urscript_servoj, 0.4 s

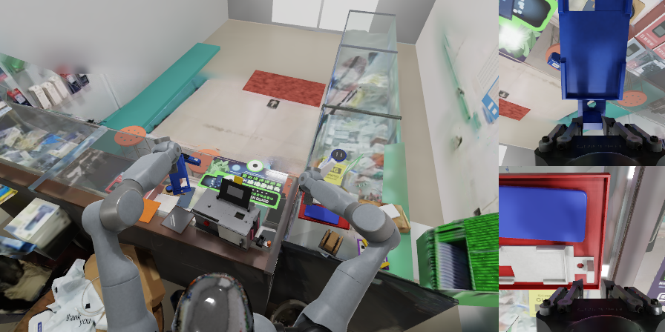R joints -132 -51 69 74 -25 24 -37, 686 -401 65, 47 -17 -87, 33 94 -1, 25. L joints 119 79 -45 -62 1 -19 24, 819 255 262, 72 14 -68, -23 97 -4, 26. Camera -105 -49 1154, 67 -5 -74, -6 -100 1
servoj([-2.2952, -0.8940, 1.2038, 1.2946, -0.4418, 0.4243, -0.6472]) # right
rq_move(193) # right
servoj([2.0720, 1.3776, -0.7917, -1.0736, 0.0220, -0.3257, 0.4245]) # left
rq_move(190) # left

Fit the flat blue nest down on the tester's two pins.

rq_move(191) # right
servoj([1.8998, 1.2753, -0.9516, -1.2927, -0.2640, -0.1381, 0.8102]) # left
rq_move(255) # left
